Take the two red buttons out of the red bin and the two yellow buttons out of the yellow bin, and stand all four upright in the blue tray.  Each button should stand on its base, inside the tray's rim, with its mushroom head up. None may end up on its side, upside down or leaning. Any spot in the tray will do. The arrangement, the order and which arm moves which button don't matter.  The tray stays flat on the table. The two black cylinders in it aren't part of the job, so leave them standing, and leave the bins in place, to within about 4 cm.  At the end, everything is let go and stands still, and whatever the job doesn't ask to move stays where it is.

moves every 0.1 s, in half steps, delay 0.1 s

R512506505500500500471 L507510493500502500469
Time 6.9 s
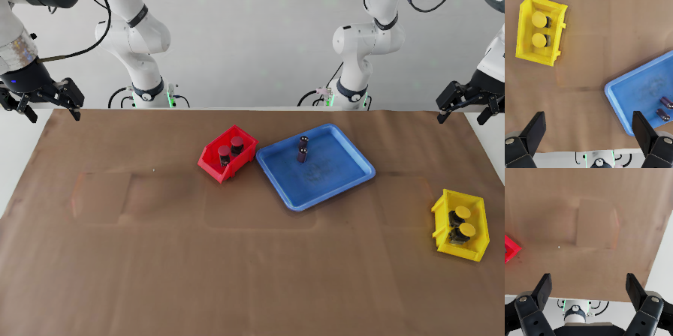C554 R401632374498600507401498488087e404583487 L625633378500600502400500502088e613585493

R523512510500502500471 L515522484500504500469
R546524520500502500471 L528540469500506500469
R565532529497504500488 L542556454499508499484
R580538537 L551568447499510499500
R584538547496506499500 L555572445499512499500
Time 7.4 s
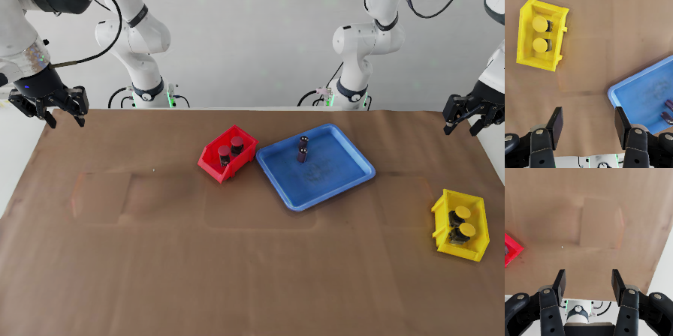C554 R408637375497600508401498488057e405583489 L629640373500600502400500505057e614586489

R583536554494506497500 L555572445499514499500
R582536556494506497500 L554568446497514500500
R582536556494506497500 L553564445497514500500
R585536555494508495500 L553562445497514500500
R583538554494508495500 L551562444497514500500
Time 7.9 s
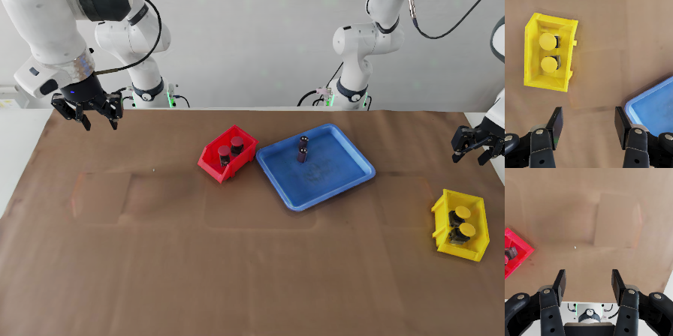C554 R421644381496600507401497490057e406582495 L637653365500600502401500512057e617589481

R583538554494508495500 L550564442497516500500
R582538553494508495500 L548566441497516500500
R585536553494508495500 L547568443497514500500
R583536551494508495500 L544570443497514500500
R582536553494508495500 L544570446497514500500
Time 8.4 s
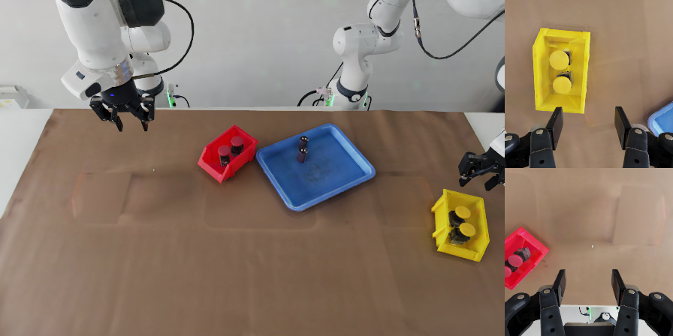C554 R437652388496600505400497493057e408581500 L646668355501600502402500521057e620594471

R582536553494508495500 L543574447497514500500
R580534551494510495500 L540576450496512502500
R580534551494510495500 L536580454496510502500
R580534551494508495500 L531582460497510503500
R580534551494508495500 L521578468497508503500
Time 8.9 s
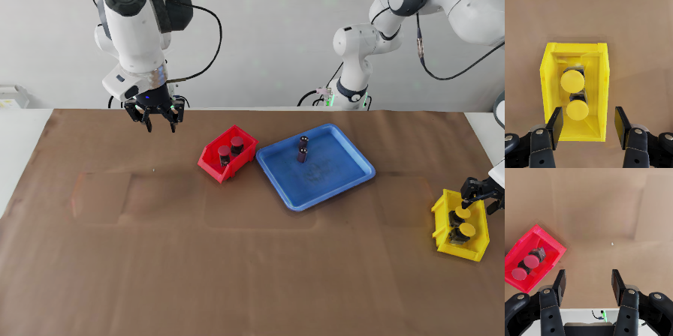C554 R452660395497600504400497497057e409581503 L653684348501600501404501528057e623600463

R579536550495508493500 L514572475497504503500
R576536550495508493500 L506556481
R575538549497508494500 L504540487
R573540547496508496500 L501520493
R574544546496508496500 L500506497
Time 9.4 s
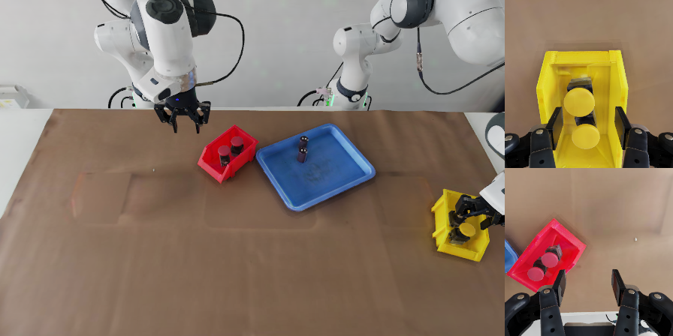C554 R466668402497600502400497499057e411581505 L655695345502600502404501529057e624604458

R574550543497508494500
R574554540497508494500
R571562535500506494500
R569568531500506494500
R559572524500506494500
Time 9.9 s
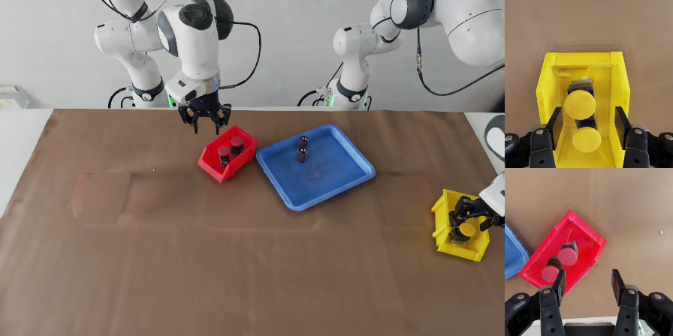C554 R477676408497600500400497502057e413582505 L655695345502600501404501529057e624604458

R549570520501506496500
R538562515501504496500 L497498503
R526540510 L496498504
R517534505 L496498504
R513528504 L496498504
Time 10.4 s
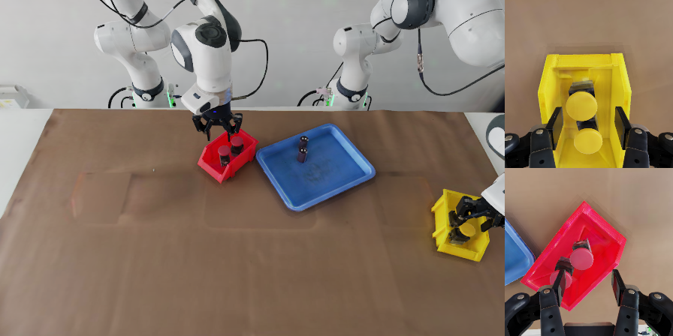C554 R484688411499600501400499503057e415582500 L655695344500600500404500529057e624604458

R511528502 L496498504
R512528505 L496498504
R510526504 L496498504
R510520504 L497498503
R509520502
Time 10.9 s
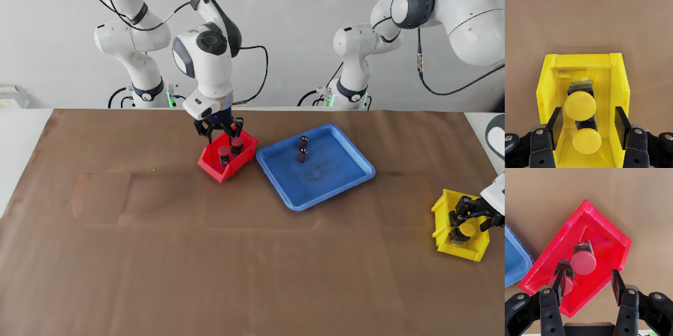C554 R485692411500600501400500503057e415582498 L655695345500600500404500529057e624604458

R507520501
R507520501
R507516501
R507512501
R506508500
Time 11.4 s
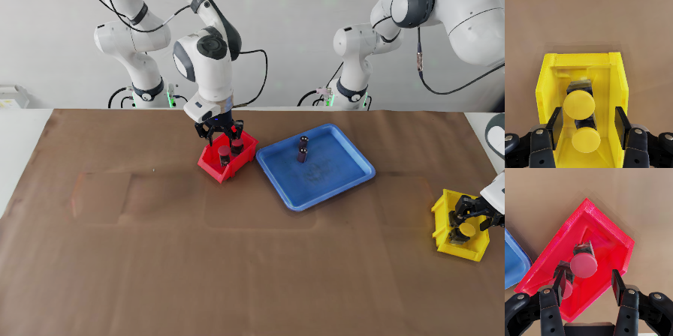C554 R485695411500600501400500503057e415582497 L655695345500600500404500529057e624604459

R506506500
R506504500
R503502500
hold
hold
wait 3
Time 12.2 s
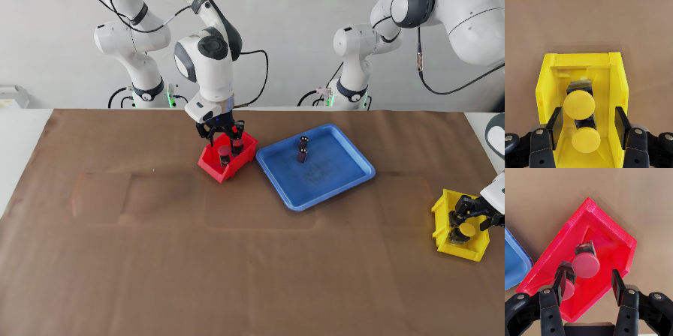C554 R486695412500600501400500504057e416583497 L655695345500600500404500529057e624604459

hold
hold
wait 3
R503508497 L510508498
R507516498 L520516496
R508528500 L521528495
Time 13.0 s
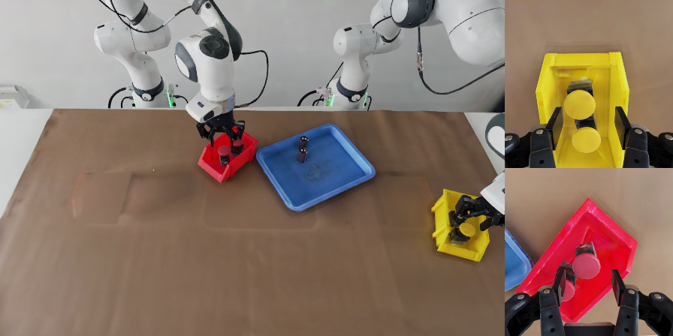C554 R486695411500600500400500504057e416583497 L655695345500600500404500529057e625604459

R507538501 L518542495
R504542501 L511550494
R504544501 L505554494
R503540500 L503550494
R503536500 L503546494
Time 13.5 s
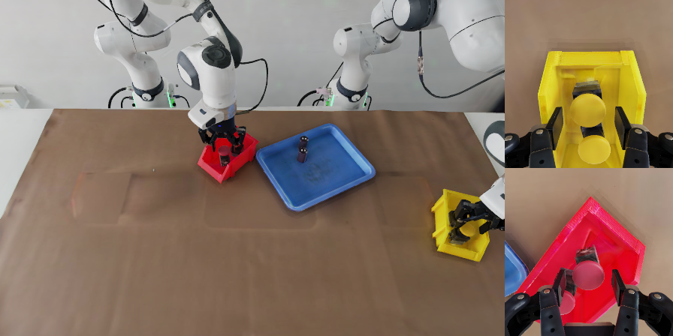C554 R487703411500600500400500504057e417583493 L658702345500600500404500528057e626605457

R503530500 L503538494
R503524500 L503532494
R503514500500500500460 L503522494500500500460
R503508500500500500460 L503516494500500500460
R501500501500500500460 L500508497500500500460
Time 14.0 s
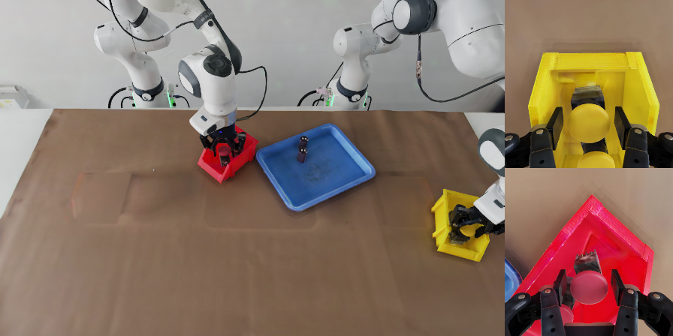C554 R487708411500600500400500504040e418584490 L658707345500600500404500528042e626607456

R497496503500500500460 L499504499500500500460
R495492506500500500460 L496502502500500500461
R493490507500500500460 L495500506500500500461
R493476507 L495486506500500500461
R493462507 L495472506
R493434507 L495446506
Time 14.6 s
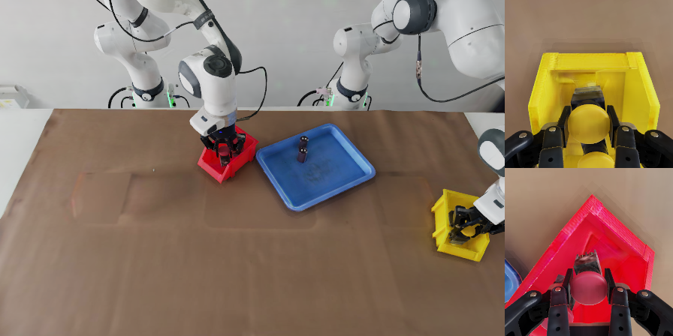C554 R487708411500600500400500504040e418584490 L658706345500600500404500528040e626606456

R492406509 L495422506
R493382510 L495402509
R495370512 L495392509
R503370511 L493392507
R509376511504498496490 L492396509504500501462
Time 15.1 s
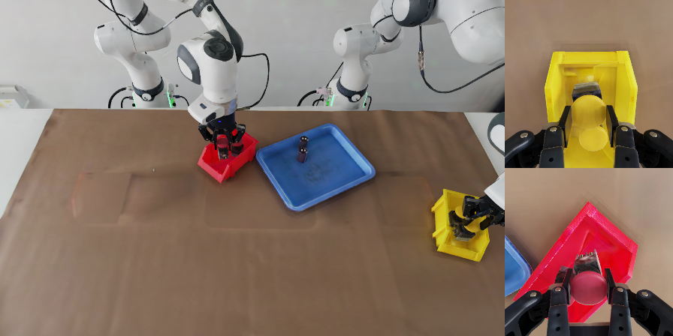C554 R486692410497600498400497505040e416583496 L657691345501600498404501529032e625602460

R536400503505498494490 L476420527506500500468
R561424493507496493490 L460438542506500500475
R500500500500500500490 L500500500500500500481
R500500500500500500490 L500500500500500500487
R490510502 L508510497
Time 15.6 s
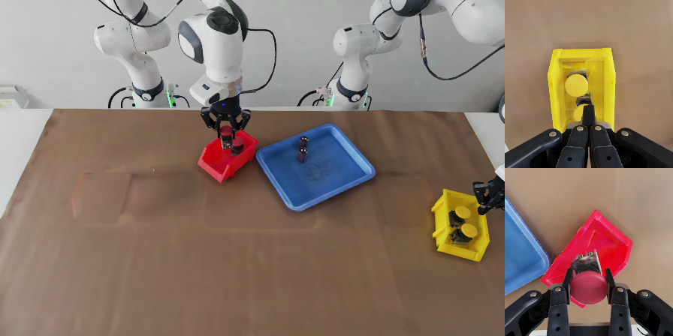C554 R489682409498600496400498505040e415582499 L655680347500600498405501530001e624599464

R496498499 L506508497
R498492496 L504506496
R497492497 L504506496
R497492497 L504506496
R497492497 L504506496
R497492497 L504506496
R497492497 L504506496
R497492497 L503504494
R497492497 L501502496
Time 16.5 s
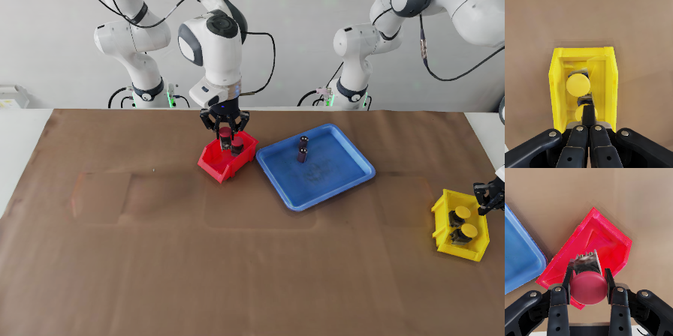C554 R489683409497600496400498505040e415582499 L655681347500600498404500529001e624599464

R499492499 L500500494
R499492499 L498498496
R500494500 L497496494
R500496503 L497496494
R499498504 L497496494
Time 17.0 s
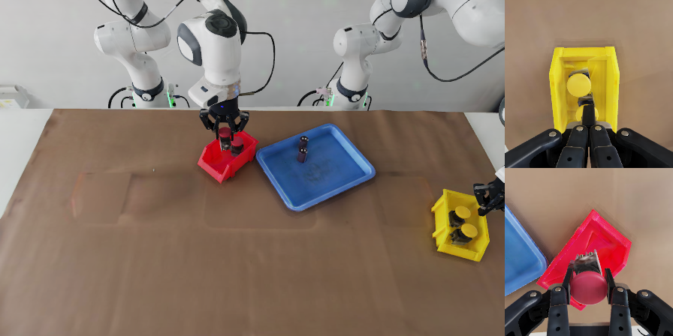C554 R489682408498600496400498505040e415582499 L656681347500600498404500529001e624599464

R499498504 L498496496
R513498501 L500496492500500500540
R525498496 L502498489500500500540
R552498488 L506500484500490500540
R574502481 L512504481500482500540
R592510473 L512514478501470499530
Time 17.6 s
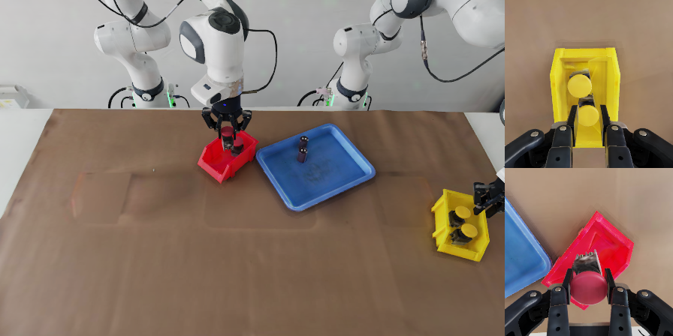C554 R493680407498600493400498505040e416583497 L656682346499600498404500527037e624600463

R603516470507500501490 L512522478501462499518
R607522468508500500490 L506530478503454500506
R609522469510500501490 L503534481503450500500
R609522469510500501490 L501536484501446499500
R608522471510500501490 L499536489501444499500
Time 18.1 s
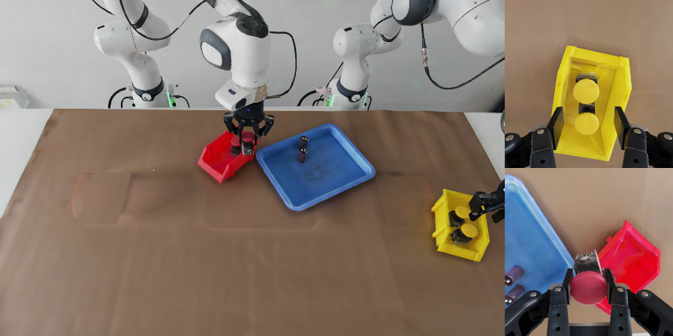C554 R508681403499600493400499505040e421586485 L658687344499600499400500504055e625603460

R608522471510500501490 L497532492501444499500
R608524471510500501490 L497530494501446499500
R608528471508500500490 L497526497501448499500
R608532471508500500490 L497522500501450499500
R605538471508500500490 L496520502503456500500
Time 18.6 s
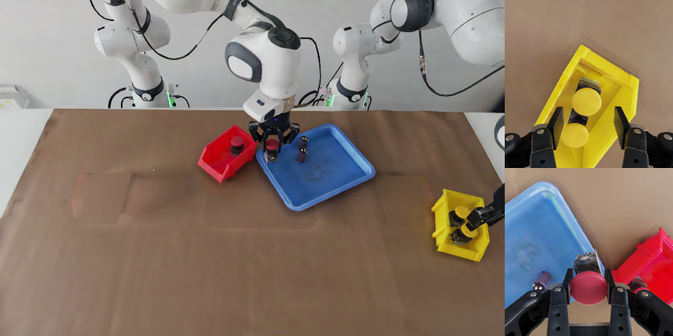C554 R527683397500600496400500504040e431596470 L659693343500600499405500469055e624605457

R602542471509500502490 L494516503503462500500
R594550471507502501490 L496514502501474499500
R584552476506502503490 L496510502501482499500
R570552480506502503490 L496508502501488499500
R547538486 L494504503500492500500
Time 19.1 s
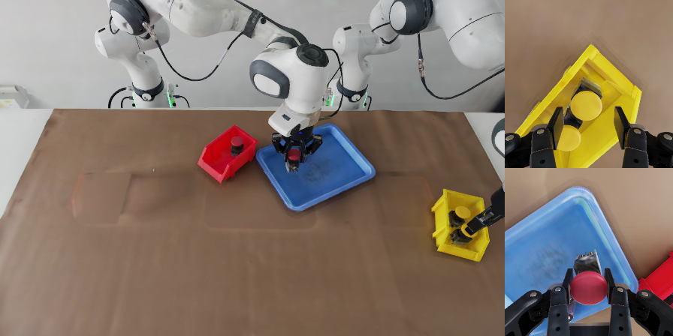C554 R542690393501600498400501505040e441607461 L659696343500600500410500455055e624606456

R535536491 L494502503500494500500
R525534493 L494502503
R520534496 L494502503
R518534498 L494502503
R518532501 L494502503
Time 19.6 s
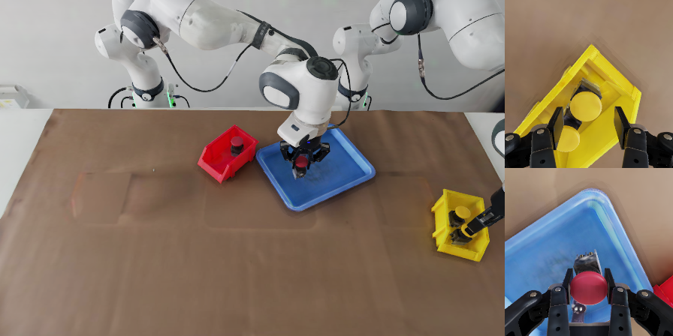C554 R546694391501600499400501505040e445613458 L659696343499600500411499455055e624606456

R516528501 L494502503
R514528502 L494502503
R511530502 L494502503
R510532501 L497500503
R510528501
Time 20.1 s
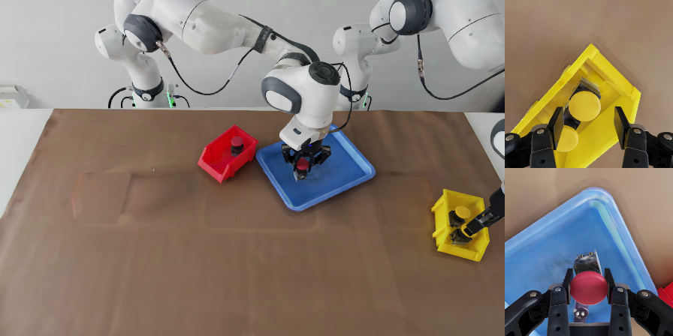C554 R546697391500600500400500505040e446614457 L658696343500600500412500453055e623606456

R511524499
R511520499
R513518501
R513516501
R513516501
R513516501
R511518499
R511518499
R511516499
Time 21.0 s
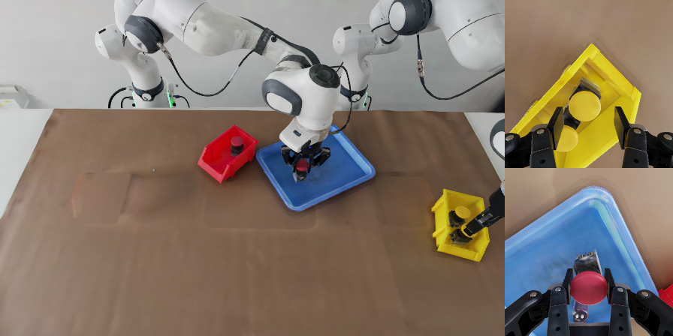C554 R546698391500600500400500505040e447615457 L658696343500600500412500453055e623606456

R511512499
R508510500
R508510500
R506510500
R506510500
R506510500
R507510501
R507510501
R507510501
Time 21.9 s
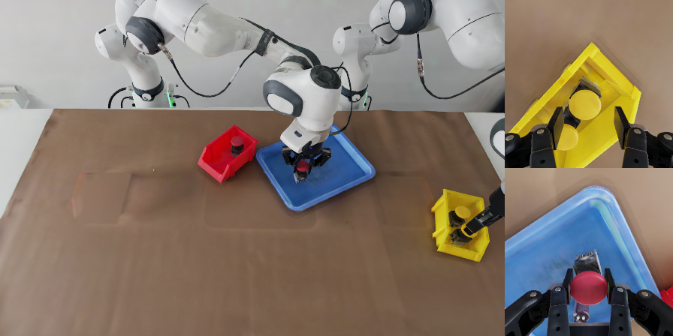C554 R547698391500600500400500505040e447616457 L658696343500600500412500453055e623606456

R506508500
R504508498
R504506498
R504504498
hold
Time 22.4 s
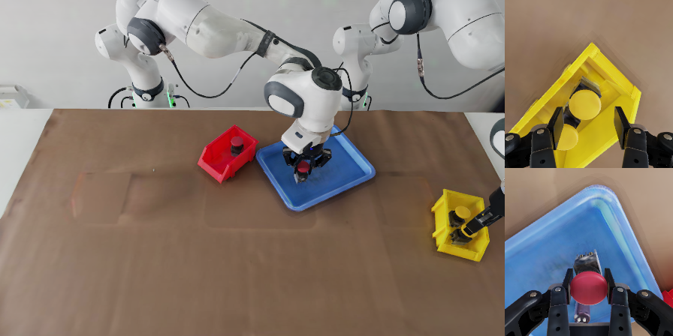C554 R548700391499600500400500505040e448616457 L658696343500600500412500453055e623606456

hold
hold
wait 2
R499508501 L503508500
R500518500 L506516500
R501528499 L506528500
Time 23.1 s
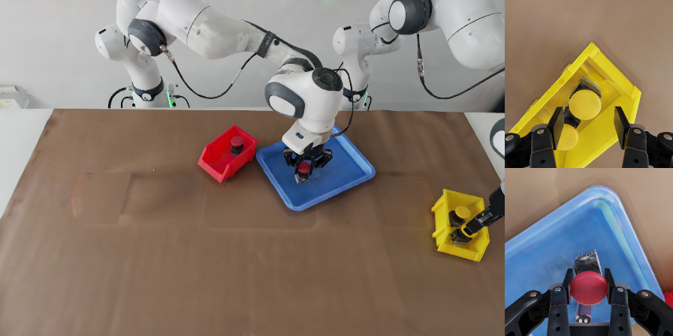C554 R548700391499600500400500505040e448617456 L658696344500600500412500453055e623606456

R503536497 L507536498
R504536498 L506544497
R504534498 L505546494
R503526500 L505546491
R500518500 L505546491
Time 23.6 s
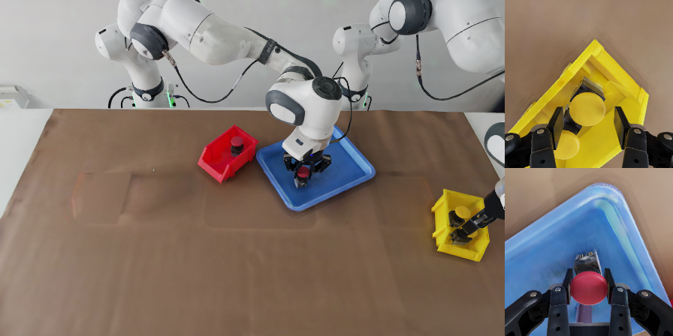C554 R548706390499600500400499505040e449619455 L659702345500600501412500453055e623606456

R500510500499500499526 L505540488
R499504501499500499526 L504536487
R499498501499500499526 L504526487499500499460
R497496503499500499519 L504518487499500499460
R496482502500500500506 L501512490500500500460
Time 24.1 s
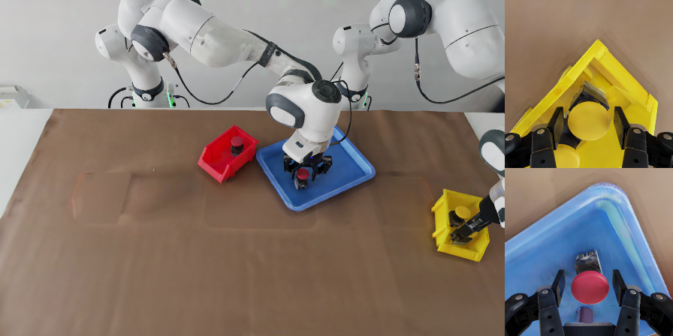C554 R549707390499600500400499505063e450620455 L659706345500600501412501452048e623607455

R496466502 L500508494500502500460
R494440503 L497506497500502500460
R492416506 L496504502500502500460
R473408521501502501500 L496488502
R455408535503504500500 L496474502
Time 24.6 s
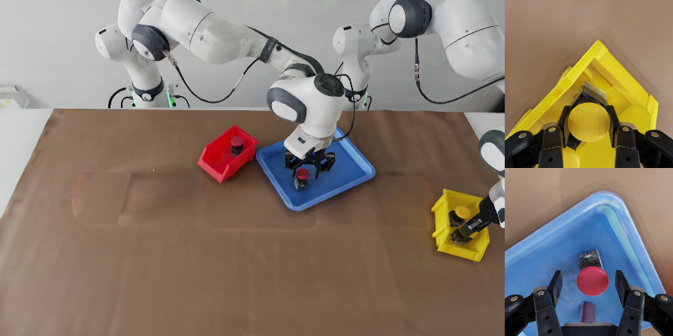C554 R549699388500600498400500506065e449618457 L659706344500600500412501452040e623607455

R432430551503510500500 L496446502
R411452568506518500500 L496422502
R395474580508526500489 L497404503
R386488583508530500489 L500392503
R382498585507534498490 L499394504
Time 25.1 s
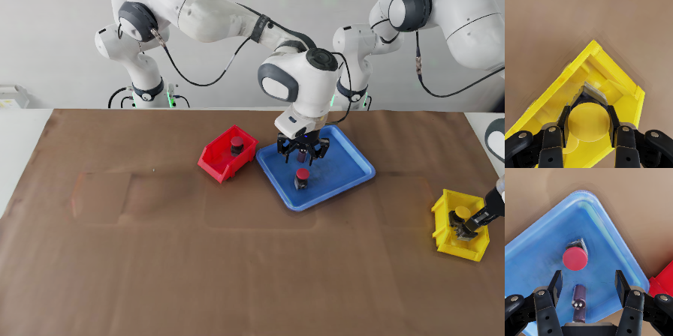C554 R542689393499600497401500515060e443608462 L658696345500600499412499453040e623604458

R382502585504536498500 L496398507
R382504588504540498500 L480422525
R382502588504542498500 L465440541
R381502586504542498500 L448466558504500496490
R382502582503542497500 L438486574504500496490
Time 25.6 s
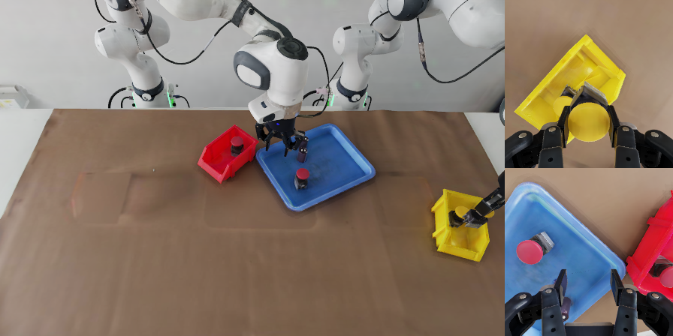C554 R526689403499600499407499537055e432595472 L654680347498600498412498453040e621599464

R381504581503540497500 L435498584505500494490
R382504579503540497500 L436500585503500494490
R382508579503538497500 L439502585501500493490
R383512578500536497500 L442500582501500493490
R393524570500530497500 L441500579500500492490
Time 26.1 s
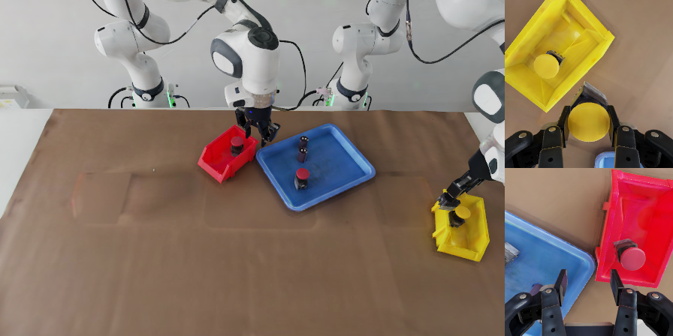C554 R510689413498600500418498557055e423587485 L640680360497600501412498452040e617591475

R404534564500526497500 L443498578498502493490
R427540550501518496500 L441498576498502493490
R447540538501512496500 L441498576498502493490
R463528529501508496500 L443498575497500492490
R471518523501506496500 L444498573497500492490
